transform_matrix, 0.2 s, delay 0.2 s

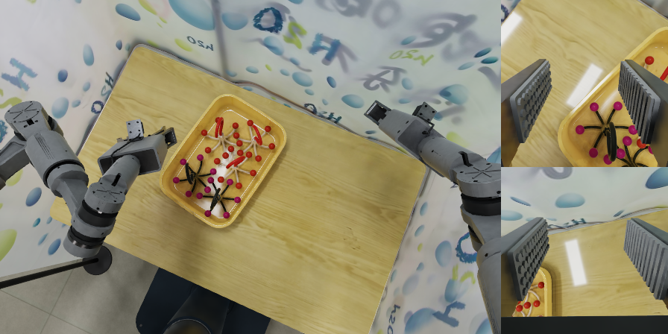R 599 -196 353, 46 10 -88, -18 -96 -20, 53. L 401 254 272, 41 29 -87, 57 -82 0, 48. Camera 316 -22 969, 15 6 -99, 39 -92 0
right matrix: 0.868 -0.180 0.462 0.599 -0.252 -0.963 0.098 -0.196 0.427 -0.202 -0.881 0.353; gripper: 0.053
left matrix: 0.710 0.573 0.409 0.401 0.496 -0.820 0.287 0.254 0.500 -0.001 -0.866 0.272; gripper: 0.048

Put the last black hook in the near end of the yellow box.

right matrix: 0.879 -0.181 0.441 0.598 -0.250 -0.963 0.104 -0.198 0.406 -0.202 -0.891 0.351; gripper: 0.055
left matrix: 0.709 0.576 0.407 0.403 0.497 -0.817 0.291 0.258 0.500 -0.004 -0.866 0.274; gripper: 0.050
